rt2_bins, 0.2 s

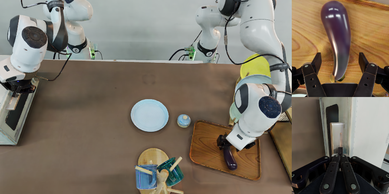R 531 -532 188, 0 -53 -85, 0 -85 53, 0. L 699 366 40, -1 1 -100, -11 -99 -1, 70. Camera 1045 -51 890, -59 6 -81, 2 100 6

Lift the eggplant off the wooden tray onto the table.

0 128 128 128 128 128 128 255 128 128 121 128 128 128 53
